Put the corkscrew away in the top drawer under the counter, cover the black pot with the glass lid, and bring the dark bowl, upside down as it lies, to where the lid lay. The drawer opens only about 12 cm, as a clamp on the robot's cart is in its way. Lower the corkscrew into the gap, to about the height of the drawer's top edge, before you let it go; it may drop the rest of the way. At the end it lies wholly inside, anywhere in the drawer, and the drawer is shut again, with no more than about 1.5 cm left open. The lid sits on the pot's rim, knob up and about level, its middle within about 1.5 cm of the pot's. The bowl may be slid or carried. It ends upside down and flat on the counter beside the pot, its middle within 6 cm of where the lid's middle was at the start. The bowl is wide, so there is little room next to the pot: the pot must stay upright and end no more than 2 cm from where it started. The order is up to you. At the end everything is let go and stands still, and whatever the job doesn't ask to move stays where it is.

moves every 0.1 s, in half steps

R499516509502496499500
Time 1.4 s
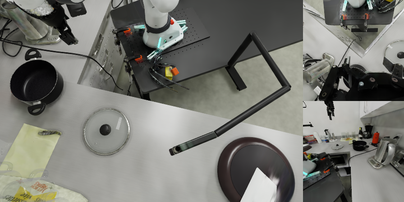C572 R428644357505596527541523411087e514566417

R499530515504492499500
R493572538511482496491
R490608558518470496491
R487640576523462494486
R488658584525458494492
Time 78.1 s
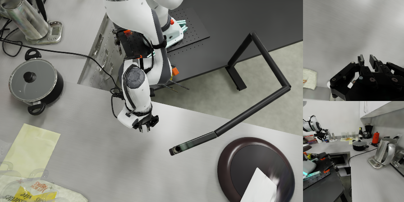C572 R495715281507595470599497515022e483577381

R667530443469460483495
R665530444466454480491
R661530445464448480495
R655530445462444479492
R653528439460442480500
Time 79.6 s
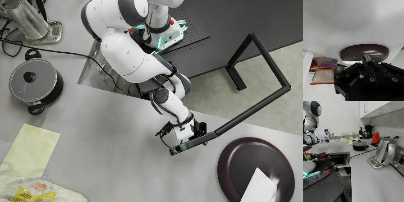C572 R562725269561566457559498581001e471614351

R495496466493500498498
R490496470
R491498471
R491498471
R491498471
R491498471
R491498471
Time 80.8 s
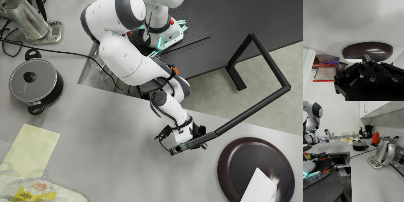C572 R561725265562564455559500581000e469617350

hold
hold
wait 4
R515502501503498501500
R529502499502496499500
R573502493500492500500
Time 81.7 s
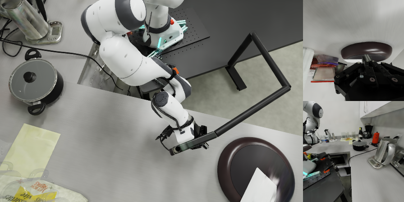C572 R563725265562565456558500582000e471618350

R609506487499488498500
R646510482499484498500
R666512475499482498500
R672514471499484498500
R670516466499486498500
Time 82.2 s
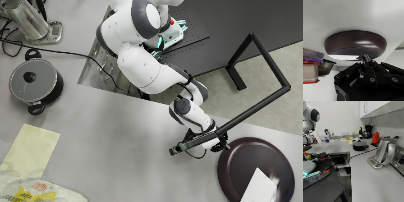C572 R589725265567564464547500588000e482623343

R666518467501488497500
R664520467501488497500
R661520471502490499500
R660522473500494500500
R659524477501496502500
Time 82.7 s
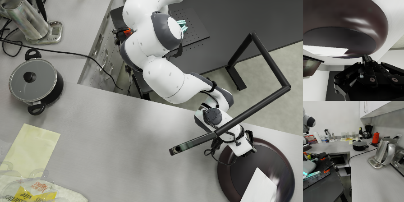C572 R619726262570565471538500592000e499633338

R662524481
R661524483501500504500
R657526484502502506500
R654526483502504508500
R654526483502504508500
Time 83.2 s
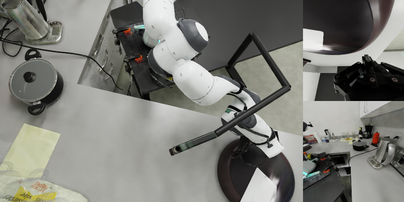C572 R648728263569567475534500594000e522642339

R641540479502508508500
R627554475505512509500
R594574471506516511500
R568586469504518511500
R541580470502516508500
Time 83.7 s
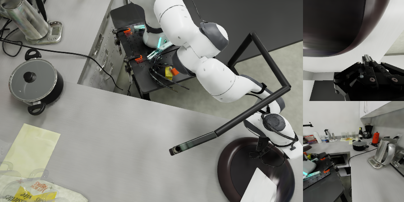C572 R667737262564573476537499593000e543656348

R523568474499514504500
R510550480498510501500
R505534484497506499500
R505520490
R506508494
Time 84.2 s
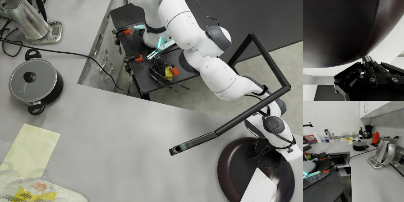C572 R668745259561574472541500591000e551668356

R508504499e519514519
R510502505
R510502505
R510498505
R510496505
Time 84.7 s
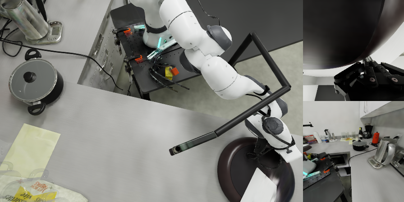C572 R668745259562574473542499591000e552670357

R510498505
R510498505
R510496505
R510498505
R508498506
R508498506
R502498499
R496498493
R484498490
R473500490
R463500497
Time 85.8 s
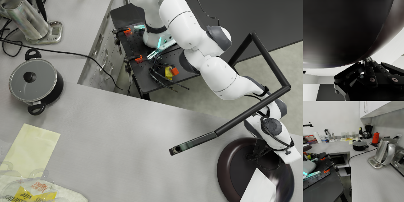C572 R666745257562573471542499591000e551668356

R454502507
R434504515
R414506522e423384433
R398508529504500505500e418378436
R385510535506502506500
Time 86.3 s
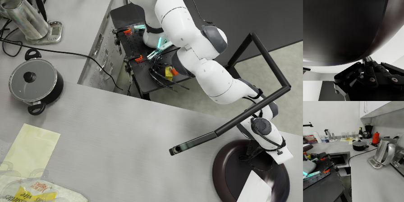C572 R658743256564571470542501591000e542658347

R378512540506502506500
R379512542508502506500
R399514539508502506500
R409512538506502506500
R424510538504502507500
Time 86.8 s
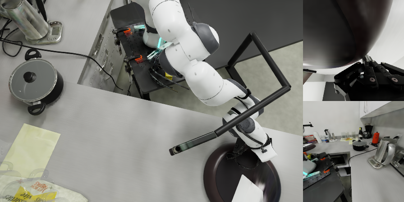C572 R643744258563572470543500590000e530647341

R433508534502502508500
R438506531502502506500
R445504524504502505500
R449502519
R452500516
